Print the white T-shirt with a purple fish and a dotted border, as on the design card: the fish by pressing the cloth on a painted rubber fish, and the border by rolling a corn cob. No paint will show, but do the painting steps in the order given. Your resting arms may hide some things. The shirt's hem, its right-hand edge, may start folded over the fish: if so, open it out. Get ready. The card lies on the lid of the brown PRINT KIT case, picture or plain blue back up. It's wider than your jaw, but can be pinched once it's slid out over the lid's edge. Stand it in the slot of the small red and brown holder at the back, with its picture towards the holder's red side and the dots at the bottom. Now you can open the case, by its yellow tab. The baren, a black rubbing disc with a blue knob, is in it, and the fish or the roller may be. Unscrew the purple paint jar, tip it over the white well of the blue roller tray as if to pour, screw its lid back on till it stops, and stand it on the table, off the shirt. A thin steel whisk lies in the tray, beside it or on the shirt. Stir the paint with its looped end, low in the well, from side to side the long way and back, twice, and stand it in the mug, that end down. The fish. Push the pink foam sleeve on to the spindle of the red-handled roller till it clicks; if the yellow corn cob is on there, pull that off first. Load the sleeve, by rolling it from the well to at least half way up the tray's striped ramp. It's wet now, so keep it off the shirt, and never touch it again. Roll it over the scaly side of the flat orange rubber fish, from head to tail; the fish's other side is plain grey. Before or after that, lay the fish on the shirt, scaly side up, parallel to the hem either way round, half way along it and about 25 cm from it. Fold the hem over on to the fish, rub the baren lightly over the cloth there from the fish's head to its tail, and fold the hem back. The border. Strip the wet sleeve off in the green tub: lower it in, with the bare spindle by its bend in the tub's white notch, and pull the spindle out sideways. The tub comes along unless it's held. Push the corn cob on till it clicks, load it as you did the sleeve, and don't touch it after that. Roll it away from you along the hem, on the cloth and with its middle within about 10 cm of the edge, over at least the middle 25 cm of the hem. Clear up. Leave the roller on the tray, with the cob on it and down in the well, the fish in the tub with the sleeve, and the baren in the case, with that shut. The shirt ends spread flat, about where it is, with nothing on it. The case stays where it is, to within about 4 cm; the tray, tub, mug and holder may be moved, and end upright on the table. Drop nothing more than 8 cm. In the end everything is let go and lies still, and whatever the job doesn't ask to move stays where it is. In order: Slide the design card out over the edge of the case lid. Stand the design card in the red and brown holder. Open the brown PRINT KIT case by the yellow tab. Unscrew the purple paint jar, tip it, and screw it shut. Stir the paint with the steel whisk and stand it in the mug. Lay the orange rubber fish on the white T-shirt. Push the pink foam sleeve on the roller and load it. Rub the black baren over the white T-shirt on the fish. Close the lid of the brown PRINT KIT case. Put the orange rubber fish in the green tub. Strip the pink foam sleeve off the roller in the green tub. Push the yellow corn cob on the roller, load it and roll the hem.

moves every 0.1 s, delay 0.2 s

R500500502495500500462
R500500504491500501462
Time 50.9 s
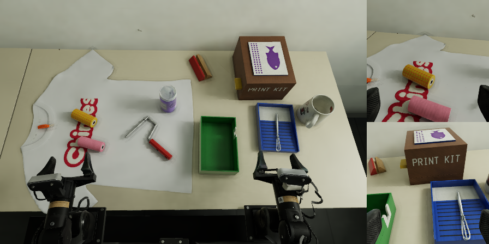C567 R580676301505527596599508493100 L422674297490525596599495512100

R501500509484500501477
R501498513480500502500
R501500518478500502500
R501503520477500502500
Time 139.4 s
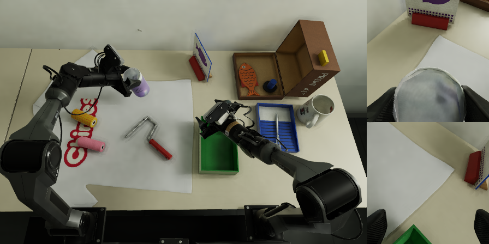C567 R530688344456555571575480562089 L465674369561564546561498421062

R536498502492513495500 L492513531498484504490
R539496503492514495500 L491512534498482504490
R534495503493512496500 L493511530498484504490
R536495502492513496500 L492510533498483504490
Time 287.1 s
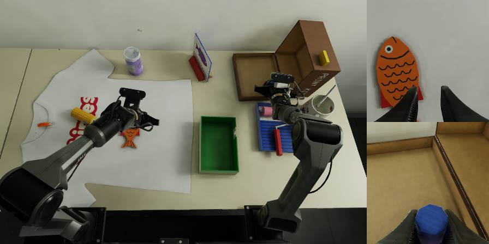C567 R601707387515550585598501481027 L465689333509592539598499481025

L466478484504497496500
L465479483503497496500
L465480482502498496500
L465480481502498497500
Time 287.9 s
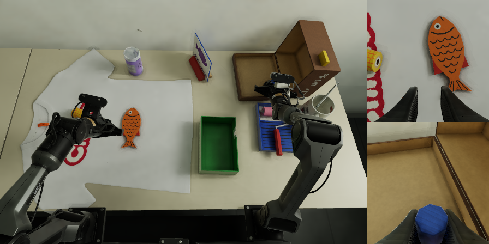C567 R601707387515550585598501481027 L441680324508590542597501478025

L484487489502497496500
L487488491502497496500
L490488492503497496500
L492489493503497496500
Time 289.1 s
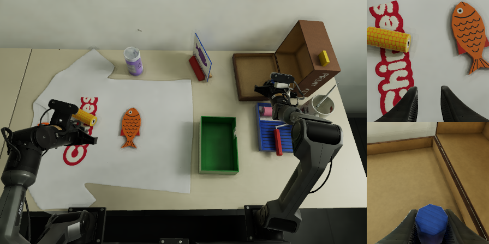C567 R601707387515550585598501481027 L427675317509590543597503475025

L504494499502496495500
L504494499502496495500
L504494500502496496500
L504495500502496496500
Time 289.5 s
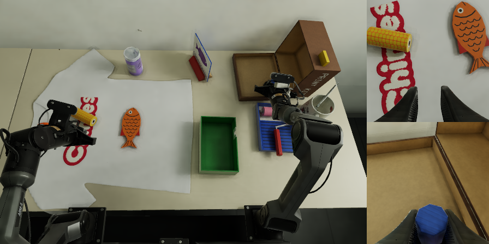C567 R601707387515550585598501481027 L427675317509590543597502475025

L502496500501497497500
L501498500
hold
hold
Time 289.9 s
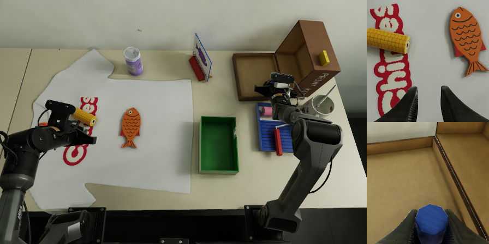C567 R601707387515550585598501481027 L428673317511589545598499478025

hold
R500500500500500500521 L508507506499499501540
R500500500500500500521 L516515511498497501540
R499492494500500500515 L523523517497495501540
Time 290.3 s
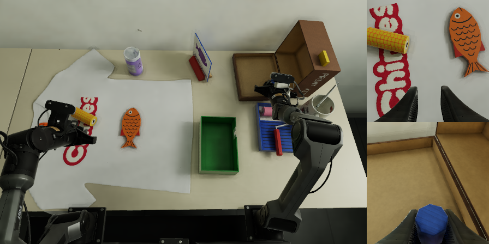C567 R601707387515550585598501481033 L428673317511589545598498479039

R497485487 L524528521497495502533
R496480483 L524528522497495502520
R496474481 L525528522497495502507
R496470479500500500500 L526528523497495502500
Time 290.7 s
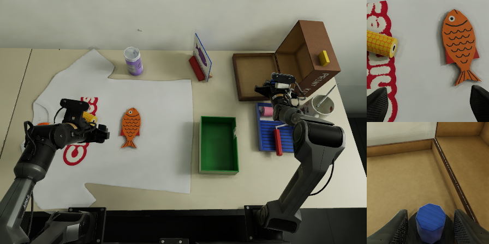C567 R601703385516549586598501481047 L437681322509591541599497485090

R496469479 L526525524498495502500
R496465484503500500500 L526523525499496502500
R496463489506499499500 L526522525499496502500
R495460492508499499500 L527522525499497501500
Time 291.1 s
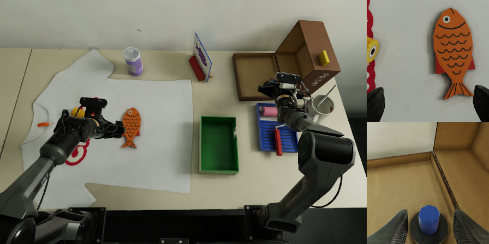C567 R600691379516547587598502481047 L445690327505593536600497492090

R497470495507499499500 L520516519
R496468496508499499500 L519515518500498501500
R496464497509498498500 L520516518500498501500
R496458496510498498500 L522518520499498502500
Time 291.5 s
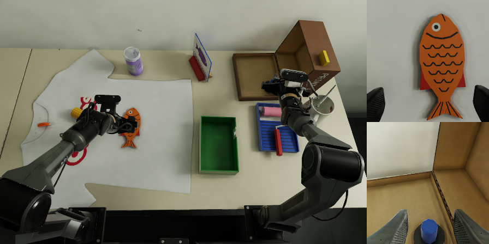C567 R599678377516538591598502482047 L453698333503594533600498498090

R496467498508498498500 L517514516
R499467496509499498500 L510507511
R502465495509499498500 L505502507
R504458494511500497500 L503501505
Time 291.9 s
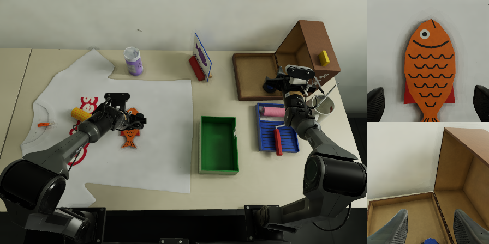C567 R599666376516527595599502483047 L457702336501595532600498501090

R505467495509500498500 L503501505
R517473492507503498500 L502501504
R528478490506505498500 L502501504
R535477487506507498500 L502500504
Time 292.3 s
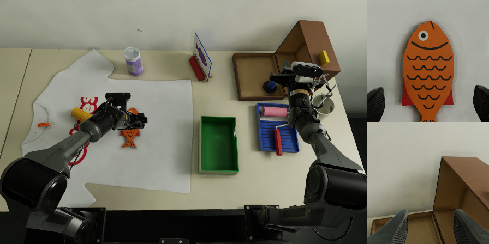C567 R600656374517518597598502483047 L457702337501595532600499501090

R540486487505508498500 L502500503
R542495487503509499500 L501500502
R544502488501509499500
R532505491500507500500
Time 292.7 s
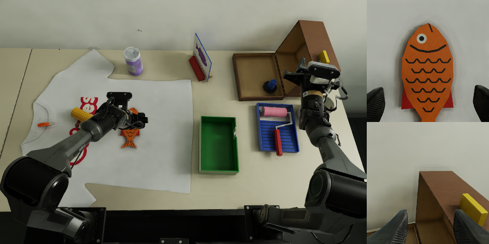C567 R615650370527511596596501472047 L458702338501594533600500499090

R532510494498506500500
R535515495498506500500
R539517495497507501500
R533512497498506501500
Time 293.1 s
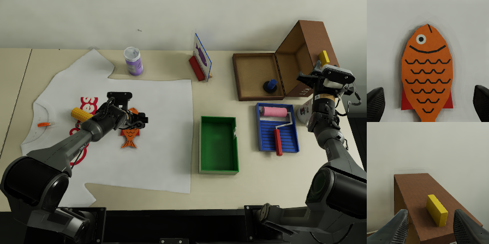C567 R626653367535512593593501464047 L458702338501594533600499499090

R527509499499505500500
R523507500499504500500
R521507500499503500500
R519506500
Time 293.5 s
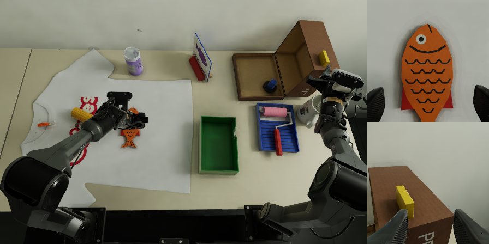C567 R633656366540514591591502459047 L458702338501594533600499499090

R515505501500502500500
R513504501
R512503501
R513503500500502500500
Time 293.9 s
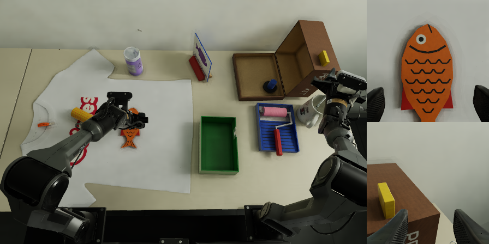C567 R638658365542514590590502457047 L458702338501594533600499499090

R512503501
R510503501
R508502501
R505501502
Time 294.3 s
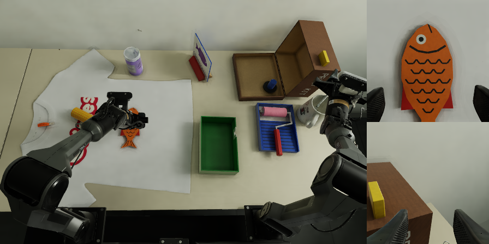C567 R640659365544514589590502456047 L458702338501594533600499499090

R504500502
R503500502
R503500501
hold
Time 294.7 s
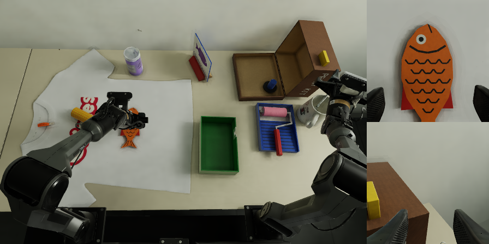C567 R641659365544514589590502456047 L458702338501594533600499499090

hold
hold
hold
hold
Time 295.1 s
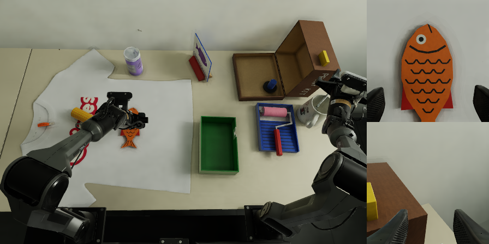C567 R642659366544514589590502456047 L458702338501594533600499499090

R500500500500501500460
R500500500500501500460
R500501500500501500467
R499501501500500500487
hold
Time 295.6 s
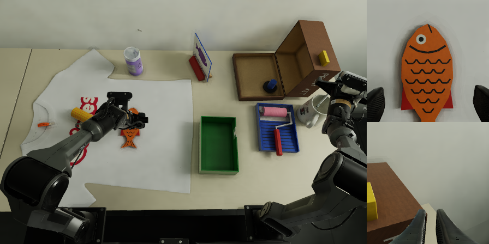C567 R642659365544514589590501456000 L458702338501594533600499499090

hold
hold
R499500508
R499501517
R499501526
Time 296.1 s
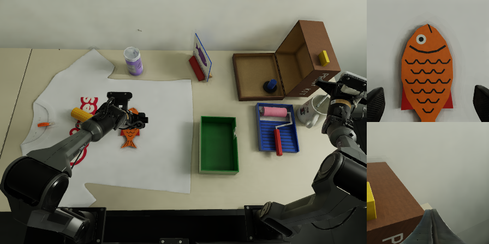C567 R642659366544514589589502455000 L458702338501594533600499499090

R500503531
R500504532
R500505531
R486499519497499501500
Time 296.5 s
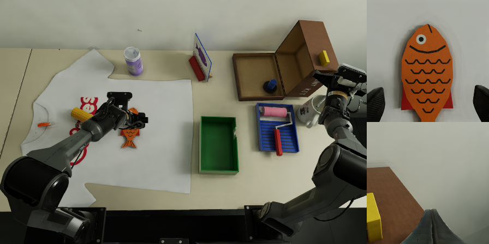C567 R641659376544513589590501456000 L458702338501594533600499499090

R472494508496497502500
R472492501497497502500
R467491498497495502500
R462492496496494502500
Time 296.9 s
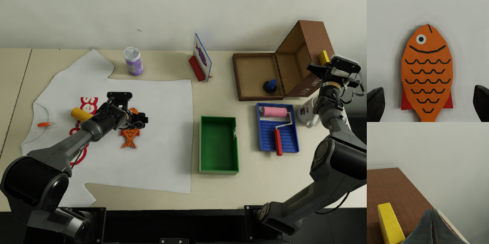C567 R635658381541516590591502458000 L458702338501594533600499499090

R456491497496493501500
R451493498496492501500
R450495498495492501500
R452497498495492502500
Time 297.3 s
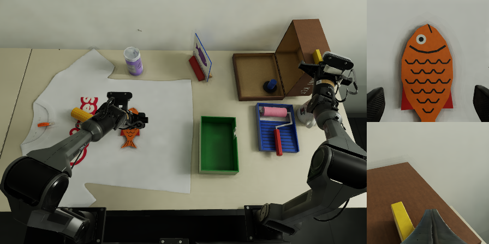C567 R625656380537519591593502462000 L458702338501594533600499499090

R451500498495492502500
R451503497495491502500
R453505497495491501500
R454509497495491501500
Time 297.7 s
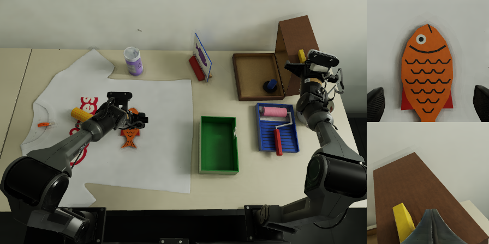C567 R610656380529524593595502469000 L458702338501594533600499499090

R454513496495492501500
R456514496495492501500
R457518495495492501500
R458520495495492501500
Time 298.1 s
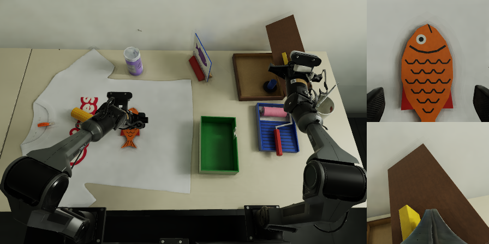C567 R596659380521529594597502478000 L458702338501594533600499499090

R461521495495493500500
R463525496495493500500
R465530497494494500500
R468534496493494501500
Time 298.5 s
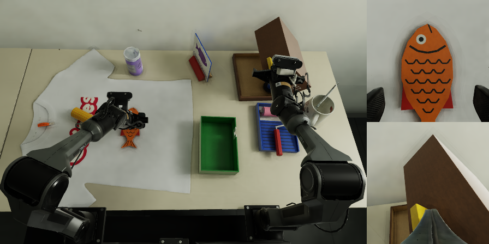C567 R583663379513532594599502486000 L458702338501594533600499499090

R469540496492494501500
R472544495492495501500
R474544495493496500500
R477546495493496500500
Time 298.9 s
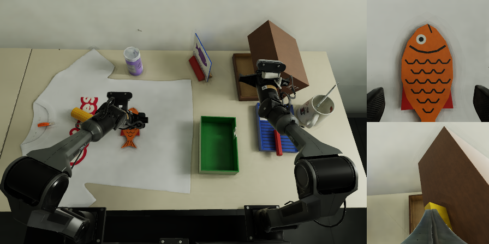C567 R572672379506536593600502492000 L458702338501594533600499499090

R480545495493497500500
R484542495493497500500
R489534495495498500500
R492529496496498500500
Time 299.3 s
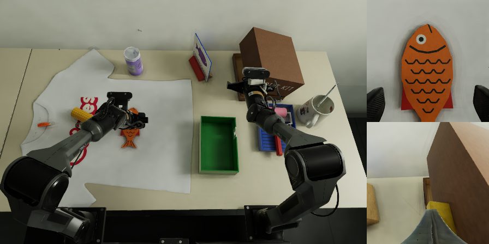C567 R565684379503541591600502496000 L458702338501594533600499499090

R494525496496499500500
R494523496496499500500
R496521496496499500500
R497518496497499500500
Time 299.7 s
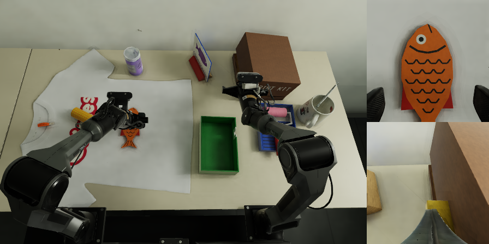C567 R563691379502544590600502497000 L458702338501594533600499499090

R497516496
R497515496
R497515496497499500500
R497516495497499500500
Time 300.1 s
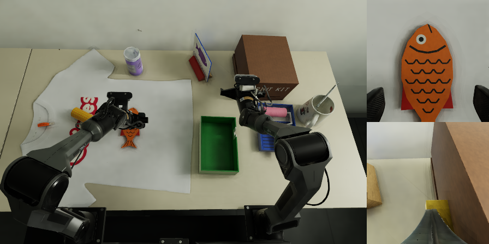C567 R562694379502545589600502496000 L458702338501594533600499499090

R497513495497499499500
R498510495
R499507496
R500506496
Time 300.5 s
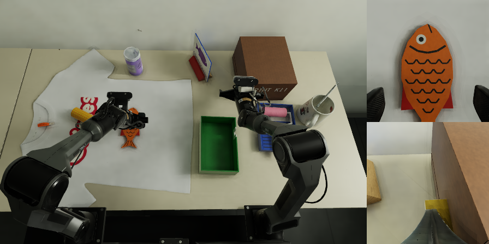C567 R561696379502546589600502496000 L458702338501594533600499499090

R500506496
R500506496
R500506496
R500505497
R500504498
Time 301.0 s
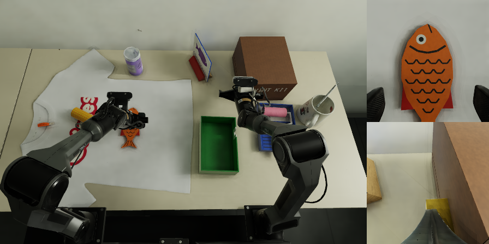C567 R561697378502546589600502497000 L458702338501594533600499499090

R500502499
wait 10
R498495487500499500540 L500504502504500500500
R497489475499499500540 L499508503508500500500
R499479467501499501532 L499511504511500500500
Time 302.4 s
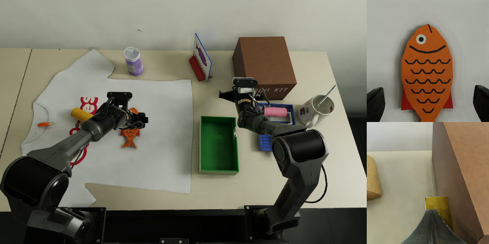C567 R561698377502547588600501497011 L458702338501594534600499499090

R504469468503499502512 L500512503512500500500
R506464474505499503500 L501510503512500499500
R510458479508498503500 L501510504508500499500
R515456482510497503500 L501511504505501499500
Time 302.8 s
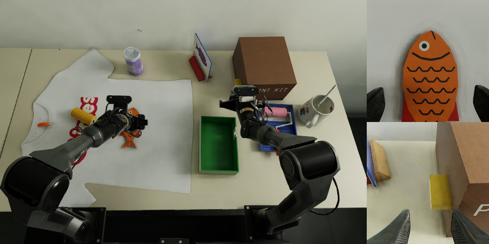C567 R560693365499549587600501501043 L456705340500589545600500500090

R518454482511497503500 L501512504
R513464489509498503500 L501510501
R516470486507499502500 L500511501
R521473481507499501500 L499512502
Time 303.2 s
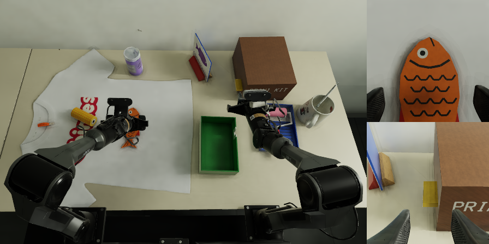C567 R565683358494543590600503506043 L457708342501587550600500498090

R527472474507499501500 L498514503
R519476482506500501500 L499511502
R519481481505501500500 L499510503
R524485478504502499500 L499511504
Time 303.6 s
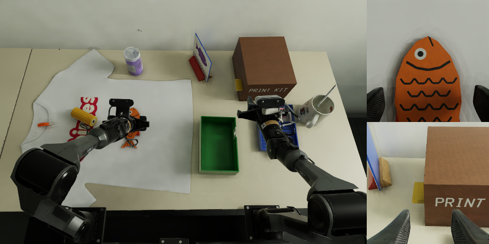C567 R572678350492540591600502507043 L457712342501587549600500498090

R530486472503503499500 L499512506
R521487480503502500500 L499508505
R520492480501503499500 L500503504
R523497477500504498500 L500500503
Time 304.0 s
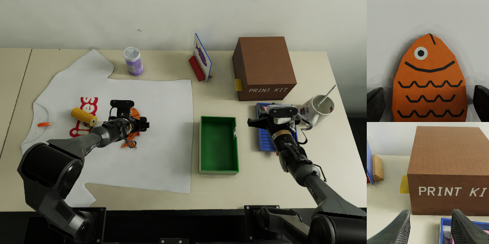C567 R580677341495540591600500505043 L457716343501587549600500498090

R528500472498506497500 L500499503
R519498481499504498500 L500499502
R517505483497504499500 L500499502
R518512483494504500500
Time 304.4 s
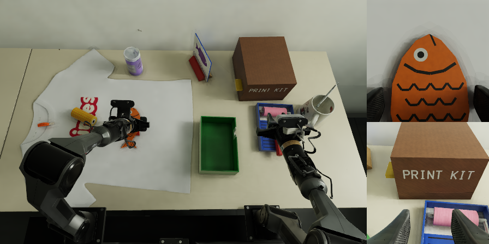C567 R587679334501545590600498501043 L457716344501587549600500498090

R521518480491505500500
R518523482489504502500
R515523486489503502500
R512522490489502503500
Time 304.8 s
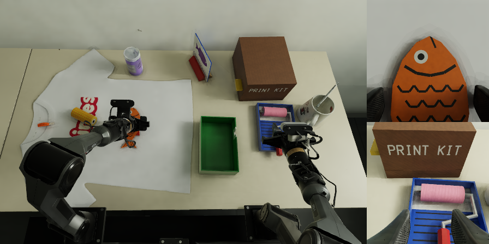C567 R593686327505554584600497497043 L457716344501587549600500498090

R509517493492501503500
R508512496493501502500
R508508499495501502500
R508505500497501502500
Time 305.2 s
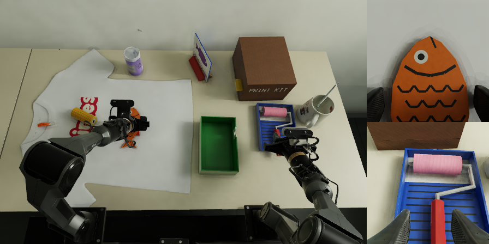C567 R595695323503565576600499497043 L457716344501587549600500498090

R508502502498501501500
R507500503499501501500
R507499505499501501500
R508499504499501501500
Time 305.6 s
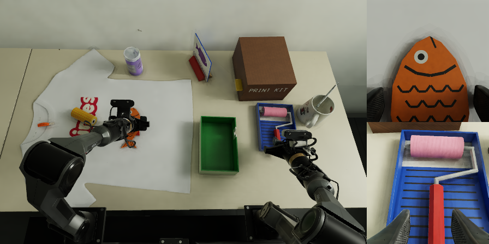C567 R596699320502571571600500497043 L457716344501587549600500498090

R508499504499502501500
R507497505
R506494506
R506493507503501499500
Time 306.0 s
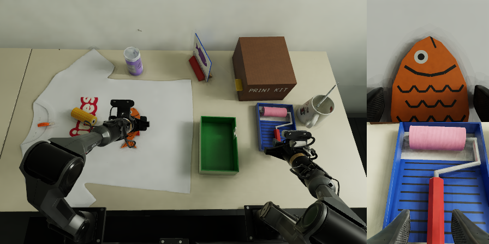C567 R597701320501573568600502497043 L457716344501587549600500498090

R506492507503501499500
R506492507503501499500
R506492507503502500500
R505493506503502500500
